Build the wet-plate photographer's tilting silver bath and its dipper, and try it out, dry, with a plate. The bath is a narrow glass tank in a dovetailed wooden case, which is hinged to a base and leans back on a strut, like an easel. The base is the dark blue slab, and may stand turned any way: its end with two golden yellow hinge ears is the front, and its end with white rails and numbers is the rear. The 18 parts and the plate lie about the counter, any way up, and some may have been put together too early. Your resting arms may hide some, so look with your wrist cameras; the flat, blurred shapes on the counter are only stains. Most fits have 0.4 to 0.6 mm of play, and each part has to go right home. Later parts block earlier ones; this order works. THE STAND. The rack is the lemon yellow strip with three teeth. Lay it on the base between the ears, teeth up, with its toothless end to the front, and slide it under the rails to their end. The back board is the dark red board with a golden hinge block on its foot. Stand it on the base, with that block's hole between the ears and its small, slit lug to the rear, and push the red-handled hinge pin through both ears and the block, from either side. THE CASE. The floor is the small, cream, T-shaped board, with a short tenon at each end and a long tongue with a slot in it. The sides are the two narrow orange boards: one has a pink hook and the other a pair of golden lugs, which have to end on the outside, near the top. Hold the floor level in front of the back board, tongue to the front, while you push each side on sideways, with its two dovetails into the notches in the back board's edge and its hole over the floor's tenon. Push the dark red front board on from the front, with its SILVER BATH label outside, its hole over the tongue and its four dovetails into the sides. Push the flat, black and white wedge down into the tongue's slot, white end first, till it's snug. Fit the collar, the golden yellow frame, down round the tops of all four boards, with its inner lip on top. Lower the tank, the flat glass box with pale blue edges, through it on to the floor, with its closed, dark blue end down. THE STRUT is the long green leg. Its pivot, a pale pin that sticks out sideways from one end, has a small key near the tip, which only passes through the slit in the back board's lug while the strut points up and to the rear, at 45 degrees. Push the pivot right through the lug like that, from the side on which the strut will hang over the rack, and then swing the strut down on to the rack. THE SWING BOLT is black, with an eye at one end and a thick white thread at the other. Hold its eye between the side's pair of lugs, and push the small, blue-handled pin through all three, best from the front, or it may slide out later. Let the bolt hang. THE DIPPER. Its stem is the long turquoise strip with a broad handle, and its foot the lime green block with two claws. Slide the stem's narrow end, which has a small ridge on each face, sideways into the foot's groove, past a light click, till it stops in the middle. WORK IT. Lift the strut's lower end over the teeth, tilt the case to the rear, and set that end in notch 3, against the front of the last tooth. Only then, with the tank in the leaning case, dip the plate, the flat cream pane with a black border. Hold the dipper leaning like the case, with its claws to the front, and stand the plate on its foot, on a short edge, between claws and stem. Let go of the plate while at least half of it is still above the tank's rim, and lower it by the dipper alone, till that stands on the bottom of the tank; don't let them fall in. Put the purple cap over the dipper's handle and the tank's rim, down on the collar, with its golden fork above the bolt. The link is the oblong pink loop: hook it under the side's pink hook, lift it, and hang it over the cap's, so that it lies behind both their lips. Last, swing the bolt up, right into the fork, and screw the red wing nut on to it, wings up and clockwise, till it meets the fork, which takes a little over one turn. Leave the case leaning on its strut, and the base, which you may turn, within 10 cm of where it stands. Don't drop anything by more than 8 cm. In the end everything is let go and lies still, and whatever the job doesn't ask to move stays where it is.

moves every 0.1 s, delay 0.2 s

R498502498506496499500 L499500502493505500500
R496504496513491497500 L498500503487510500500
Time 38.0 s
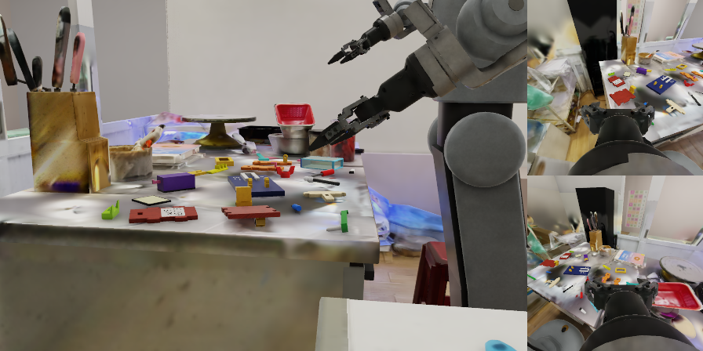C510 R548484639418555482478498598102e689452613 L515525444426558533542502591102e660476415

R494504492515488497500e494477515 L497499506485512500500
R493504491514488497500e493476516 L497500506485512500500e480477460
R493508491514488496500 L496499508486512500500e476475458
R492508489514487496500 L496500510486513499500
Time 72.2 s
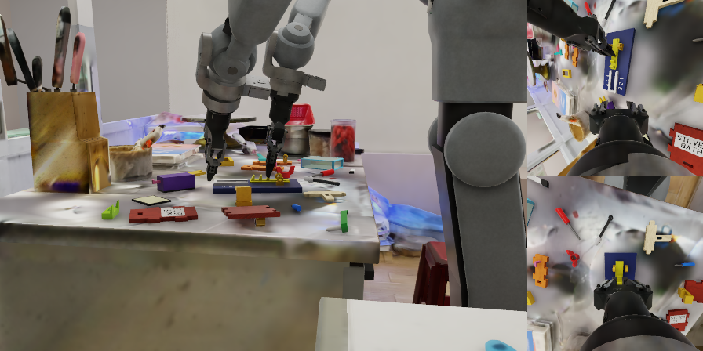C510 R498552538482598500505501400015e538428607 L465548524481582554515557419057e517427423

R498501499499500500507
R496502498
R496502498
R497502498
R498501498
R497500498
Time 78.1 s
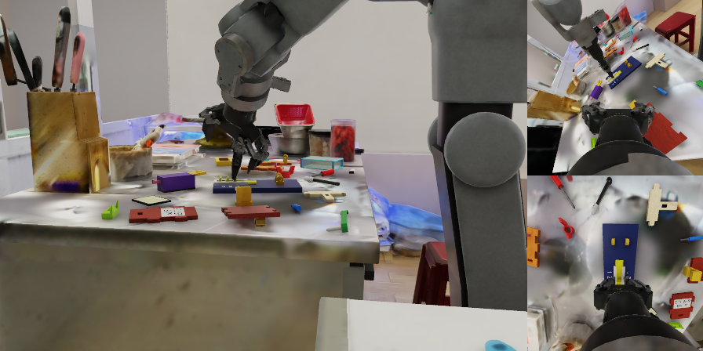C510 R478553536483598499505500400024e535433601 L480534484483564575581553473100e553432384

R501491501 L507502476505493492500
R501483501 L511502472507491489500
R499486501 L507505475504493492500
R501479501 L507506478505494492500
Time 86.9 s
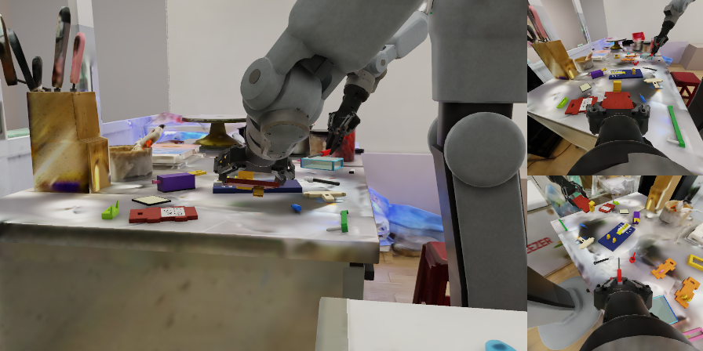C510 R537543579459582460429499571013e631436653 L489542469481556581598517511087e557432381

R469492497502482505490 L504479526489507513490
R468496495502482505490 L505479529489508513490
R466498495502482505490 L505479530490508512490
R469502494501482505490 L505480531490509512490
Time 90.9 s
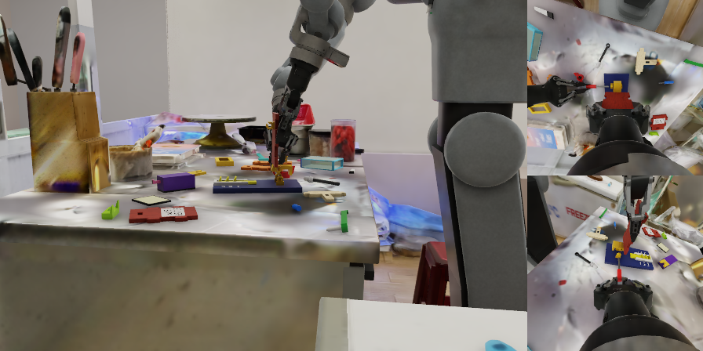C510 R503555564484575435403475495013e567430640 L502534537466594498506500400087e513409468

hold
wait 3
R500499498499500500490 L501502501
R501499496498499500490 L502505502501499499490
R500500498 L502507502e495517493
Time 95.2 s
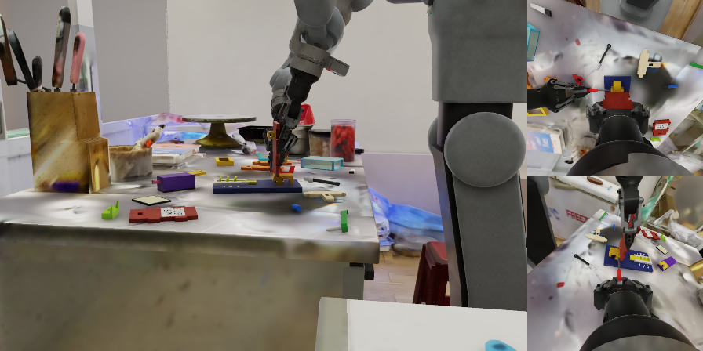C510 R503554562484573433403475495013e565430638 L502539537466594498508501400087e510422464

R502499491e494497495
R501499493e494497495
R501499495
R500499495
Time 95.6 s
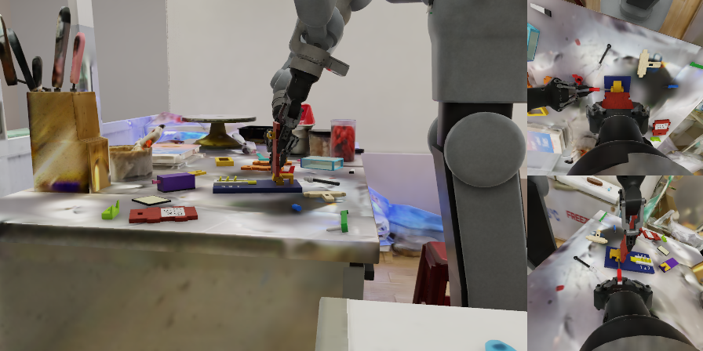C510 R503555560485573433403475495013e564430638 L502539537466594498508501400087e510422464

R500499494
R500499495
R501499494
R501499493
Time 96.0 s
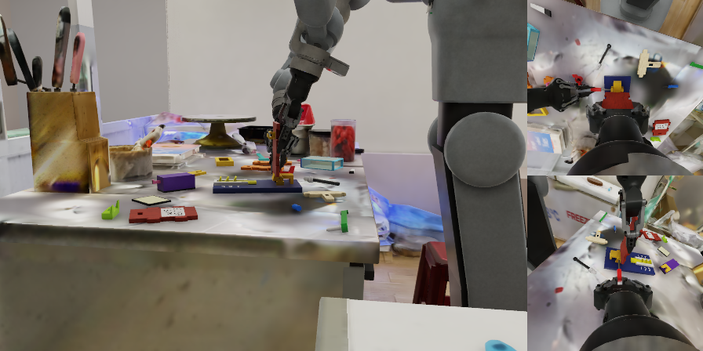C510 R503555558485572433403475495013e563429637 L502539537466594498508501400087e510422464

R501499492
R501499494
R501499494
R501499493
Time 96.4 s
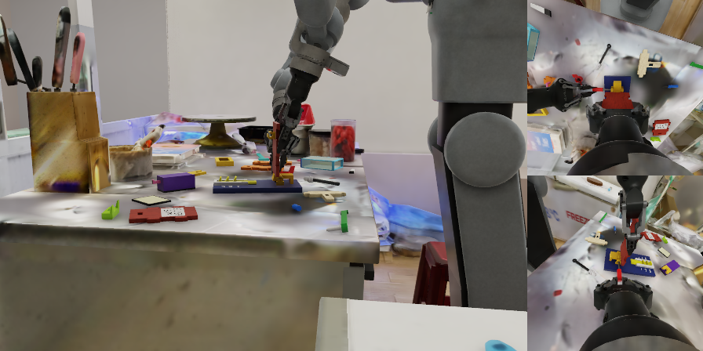C510 R503555557485573433403475495013e562429636 L502539537466594498508501400087e510422464

R501499492
R501499494
R500499494
R501499493
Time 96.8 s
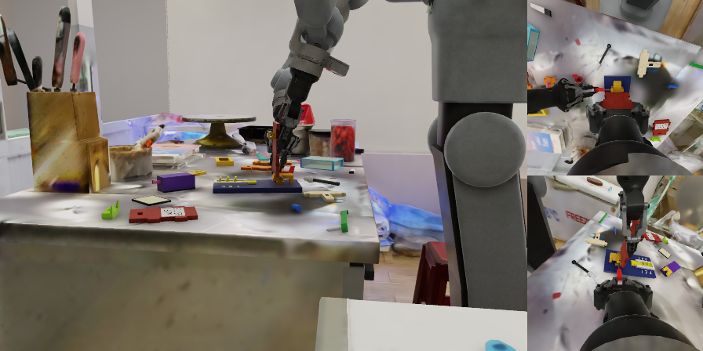C510 R503555555485573433403475495013e562429636 L502539537466594498508501400087e510422464

R501499492
R501499493
R500499493e495498495
R501499492e494498495
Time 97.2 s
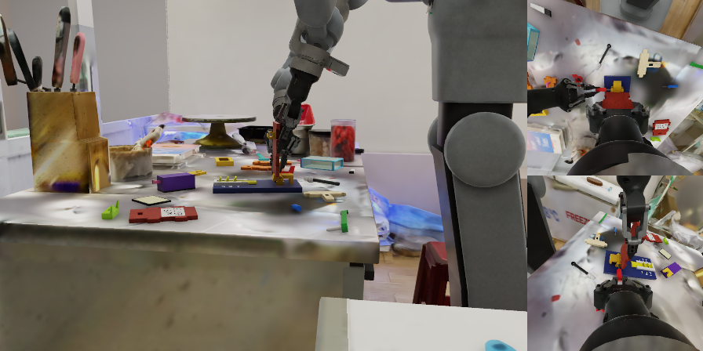C510 R504555553485573433403475495013e561429635 L502539537466594498508501400087e510422464

R501499493
R501499495
R500499495
R501500493
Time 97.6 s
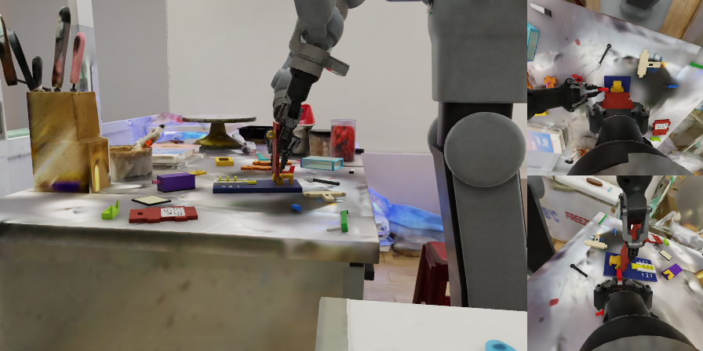C510 R504555552485573433403475495013e560428634 L502539537466594498508501400087e510422464

R501499493500499500490
R500500500500500500490
hold
hold
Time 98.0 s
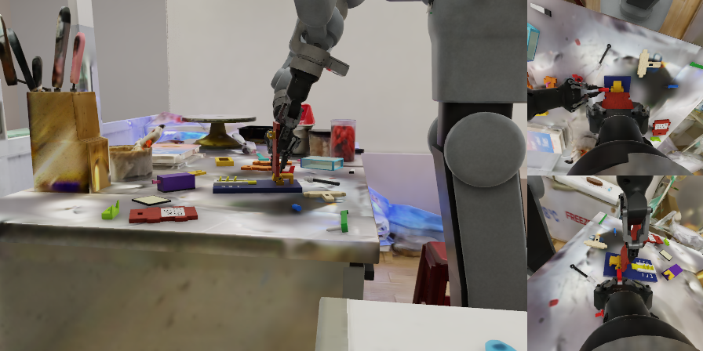C510 R504554551485573433403475495013e560428634 L502539537466594498508501400087e510422464

hold
R500500497499499500490
R501500495497499500490
R501500494497499500490
R502498493497499500490
R500500500500500500490
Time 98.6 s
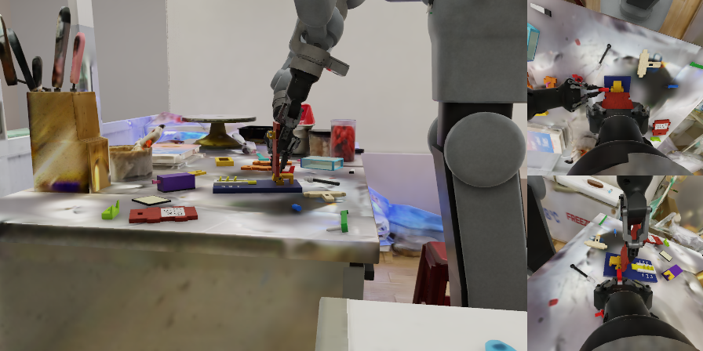C510 R504555551485571432403475495014e560429634 L502539537466594498508501400087e510422464

hold
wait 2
R501500497498499500490
R501500495497499500490
R500500494
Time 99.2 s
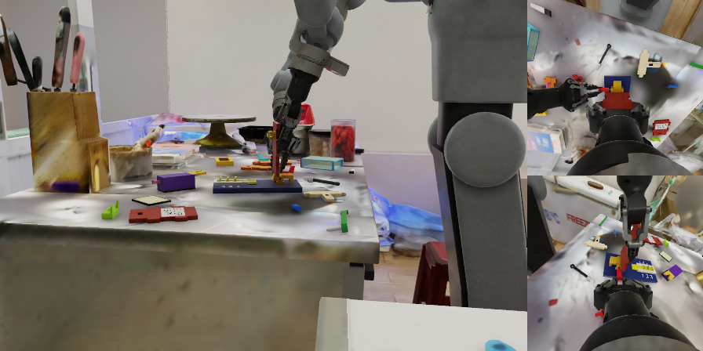C510 R504554551485571431403475495014e560429634 L502539537466594498508501400087e510422464

R501499492
R503497491
R500500500
R500500500500500500490
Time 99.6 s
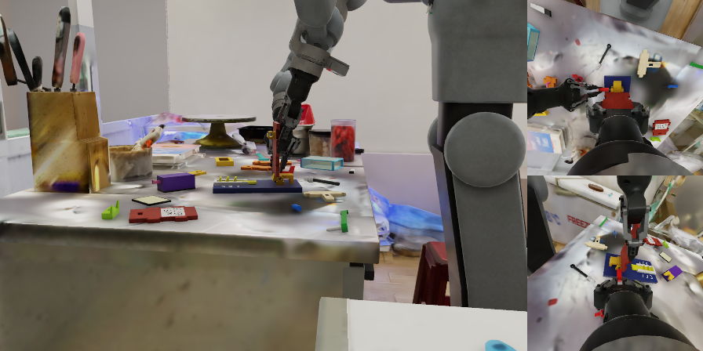C510 R504555551485570430403475495014e560430634 L502539537466594498508501400087e510422464

hold
hold
hold
hold
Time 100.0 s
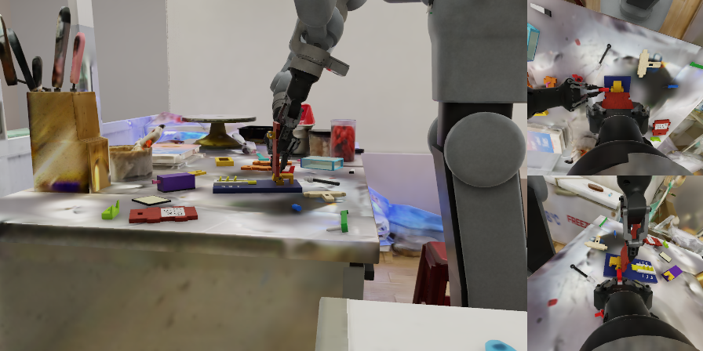C510 R504554551485570430403475495014e560430634 L502539537466594498508501400087e510422464

R500500497499499500506
R501500495498499500500
R501500494
R502499493497499500500
R502497492496499500500
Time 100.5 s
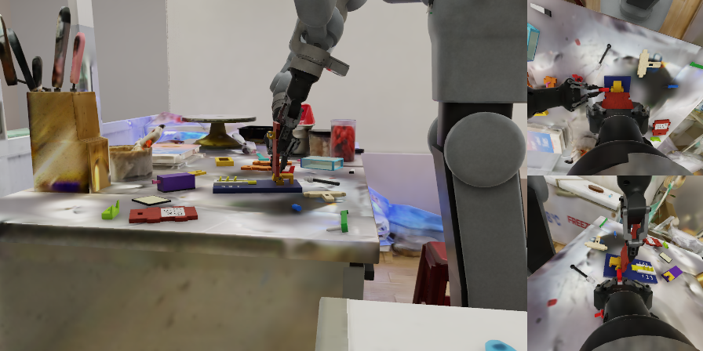C510 R504554551486569429403475495014e560431634 L502539537466594498508501400087e510422464

R502498494
R501499496
R501499496
R502499496
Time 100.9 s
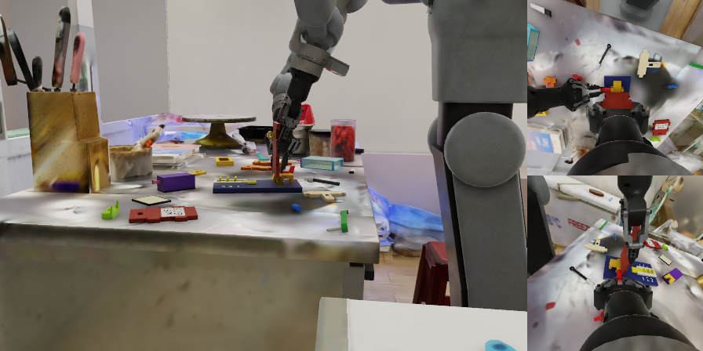C510 R504554549486567427404474495014e559431634 L502539537466594498508501400087e510422464

R502499496
R502499496
R502499496
R502499496
R502499496
R501499497 L500500500500501500514
R501499497 L500500500500501500512
R501499497 L500499500500500500511
R501499498
R501499498500500500500 L502494500e499503496
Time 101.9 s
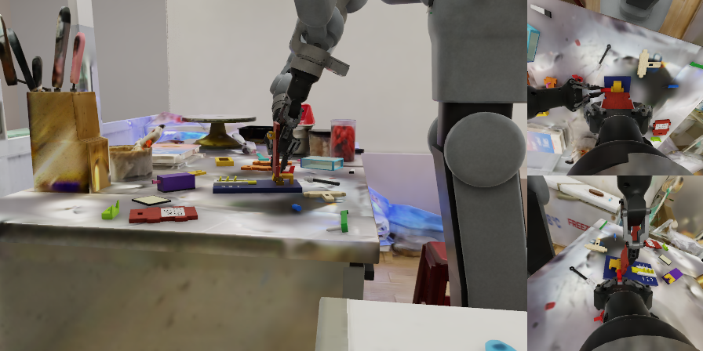C510 R504554549486567427403474495014e559432634 L502539537467594498507501400098e510423464

R501499499 L504488500e500500495
R501499499501500500514 L509478502
R501500499501500500508 L511470501
R500500500500500500505 L507466495506502498500
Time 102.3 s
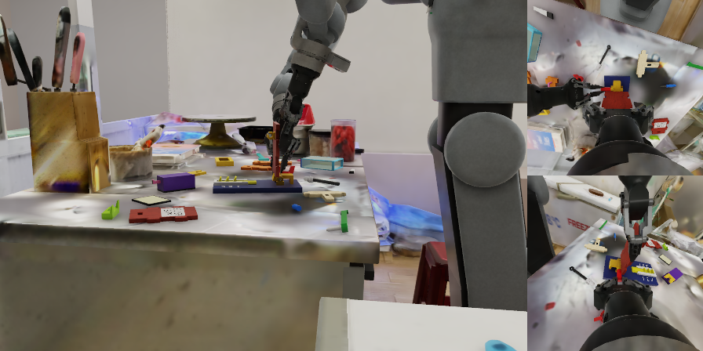C510 R504554549486567427403474495016e559431634 L504534537467594498507500400098e510421460

L503468488511504495500
R499501502e497496497 L502473485510504495500
R500500502e497496497 L501475484510503496500e513489447
R500500503 L498476480511501496500e519492441
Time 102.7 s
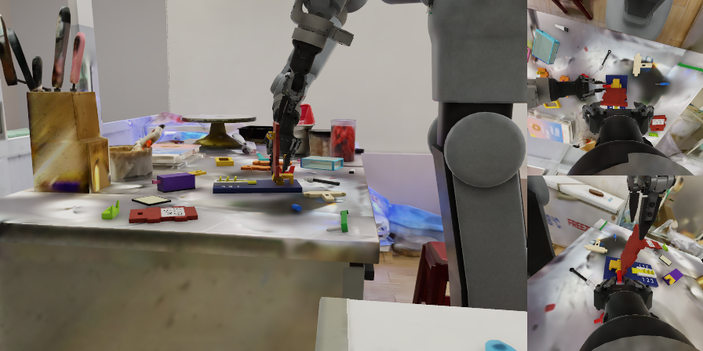C510 R504554548486567427403474495022e559431634 L505522533471595510504511401098e513416444

R500499502 L494476476510499496500
R501495506 L494479475511498496500
R502491511 L491478475512496497500
R502490512 L492482476511496497500
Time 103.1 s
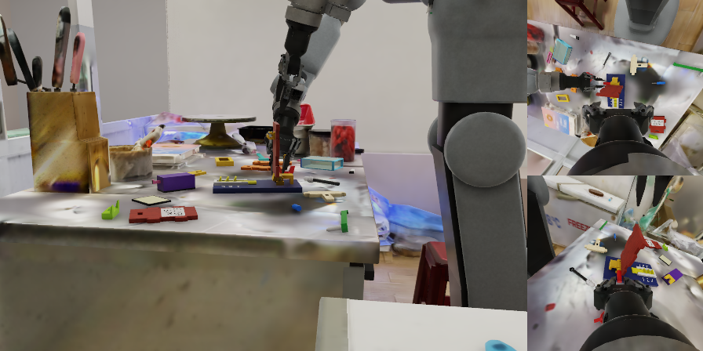C510 R504553549486567428403474495022e560430634 L502512524477594525506527404098e521415421

R504488514501502499529 L491483477511495497500
R505485517501503499529 L489483474513494497500
R504487514500503499520 L491486480510495498500
R503492513502509497506 L491487479511495497500
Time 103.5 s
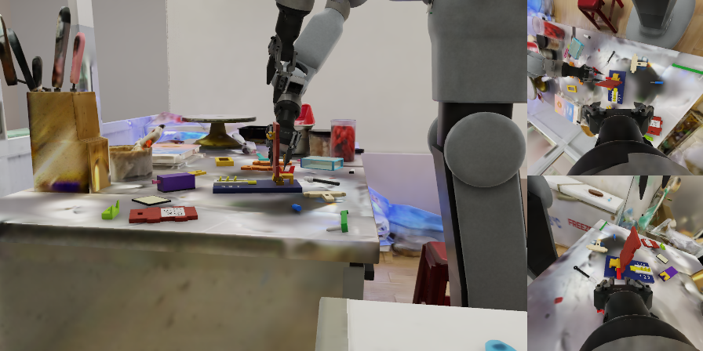C510 R505548555485568429403475497045e564426637 L498505514478589539514542411098e535420400

R503493514503514495500 L489484477514494497500
R504493508502509497500e517495510 L489490481510494498500
R503494509502510497500e518496510 L492489484511497498500
R503493512502515496500 L491486480515498497500
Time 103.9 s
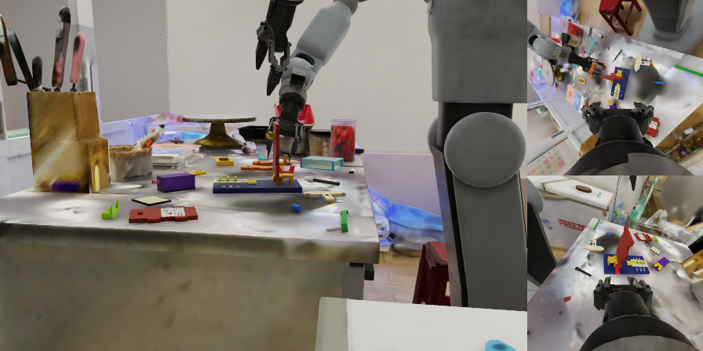C510 R506545562477572435403480511050e572422642 L494499505478582553523557421098e552427385

R504492514502518496500 L490492483510496498500
R505493515502518496500 L496498495503498499500
R505494515501517496500
R505495515501517497500
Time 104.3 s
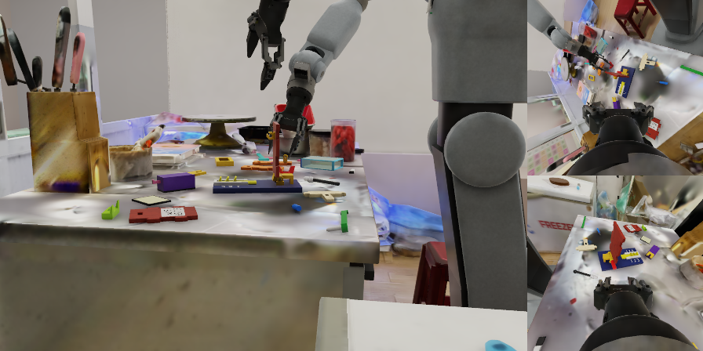C510 R506543567467576444407484532050e580420646 L491496500479576561526565428098e560430380

R505496516501518498500
R505496515500518498500
R505498515499518498500
R504498515499518498500
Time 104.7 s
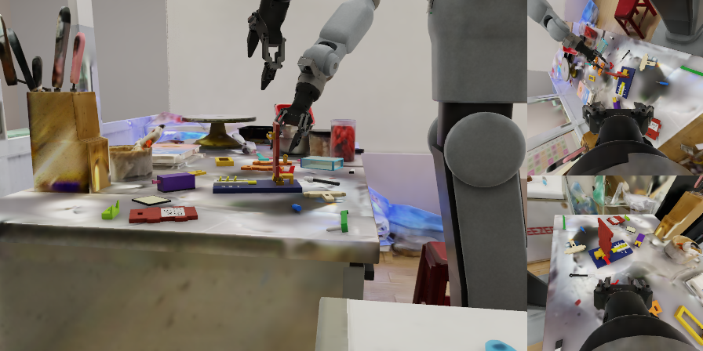C510 R507542575457578455418486555050e590420649 L491496500479576561526565428098e560430380

R504499515499518499500e524511508
R503499515499518500500e523513507
R504501514498518500500
R504502514498518500500
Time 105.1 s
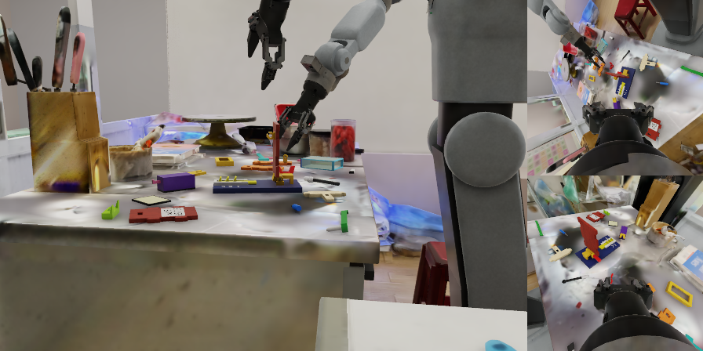C510 R507541583447578468436487576050e598424652 L491496500479576561526565428098e560430380

R504503513498518500500
R503504513498518501500
R502505512497517502500
R503506512497517502500
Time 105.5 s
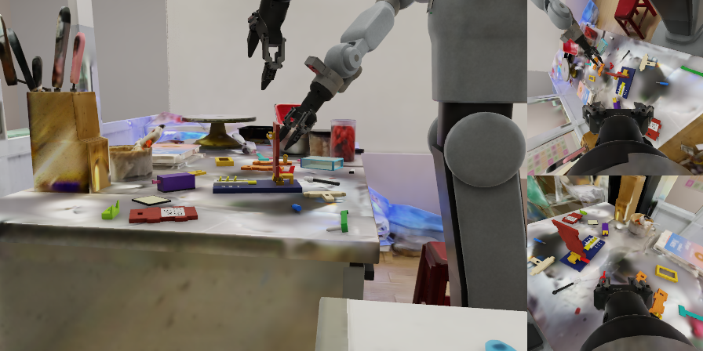C510 R507541590439577482459488590050e603428654 L491496500479576561526565428098e560430380

R502507513497518502500
R501507511496517503500
R500508510496517503500
R500509510496517503500
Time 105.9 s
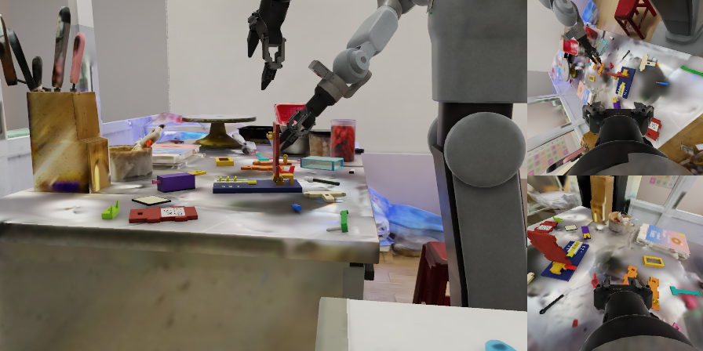C510 R506543596432573496484491598050e602431654 L491496500479576561526565428098e560430380

R501507503498509502500
R502508503498508502500
R499507507498511503500
R499509506498510502500
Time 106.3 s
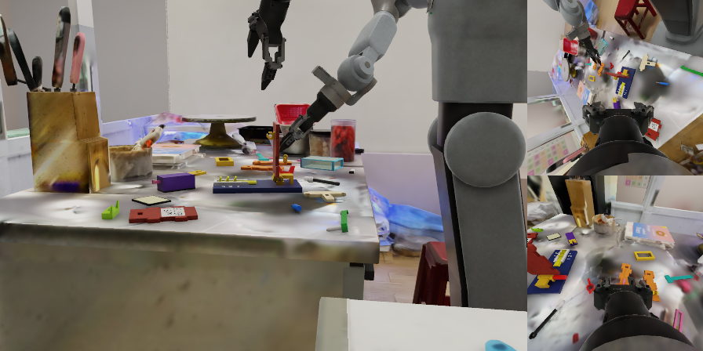C510 R505545599428569505503495600050e598434653 L491496500479576561526565428098e560430380

R500506503499505501500
R500505503499504501500e484497495
R499505504499506502500e480496494
R499505504500506502500
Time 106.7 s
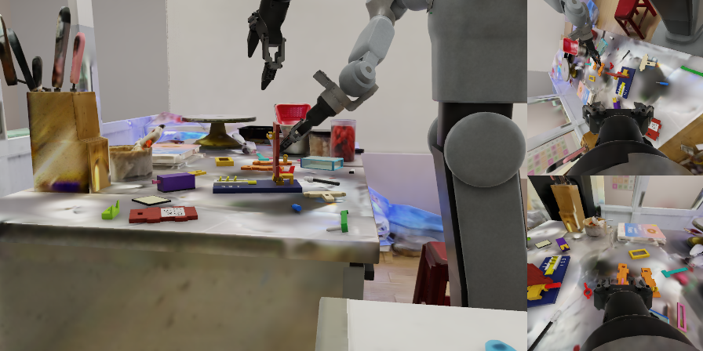C510 R504547601426567512514499599050e592437652 L491496500479576561526565428098e560430380

R500506504499506501500
R500506504499505501500
R499505504499505502500e483499494
R501505503500503501500e485497495
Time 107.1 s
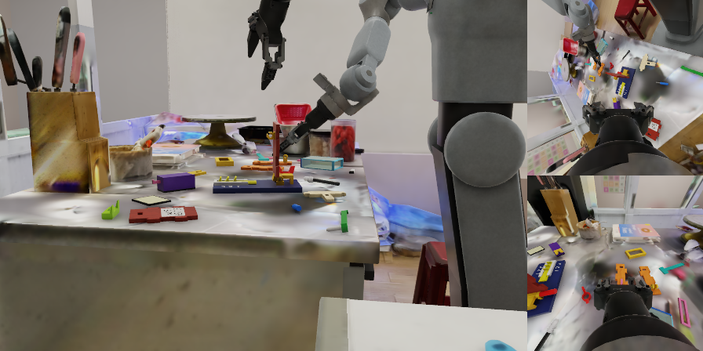C510 R503548602426565516521500598050e588437650 L491496500479576561526565428098e560430380

R502503502
R501501503
hold
hold
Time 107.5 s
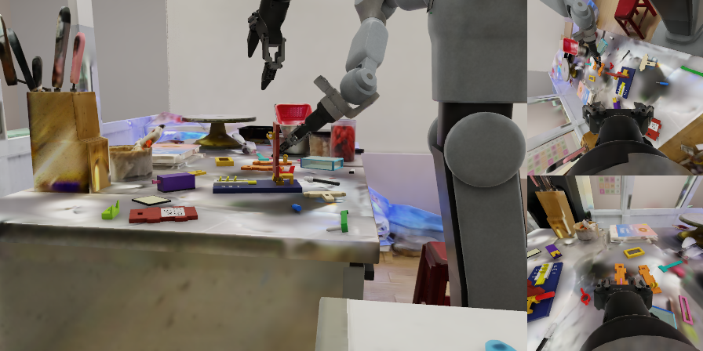C510 R504549602425564517523501597050e585437649 L491496500479576561526565428098e560430380

hold
hold
hold
hold
R496508502
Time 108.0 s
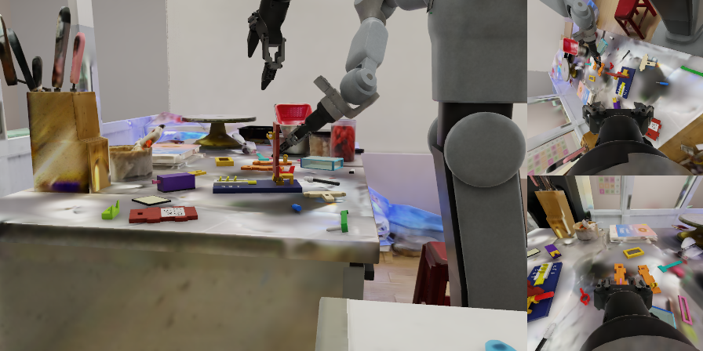C510 R504549602425564518524500597050e584437649 L491496500479576561526565428098e560430380

R493515504
R495513503
R495511502
R494511501e487501494
R494511501e487500494
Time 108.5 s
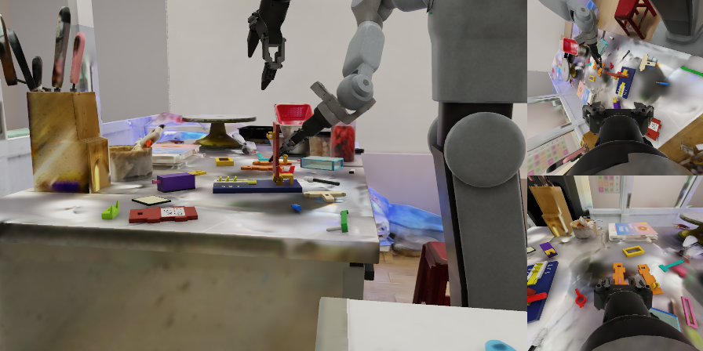C510 R501553604425564518524500597050e581438648 L491496500479576561526565428098e560430380

R497506501
R497505501
R498506500
R497506500
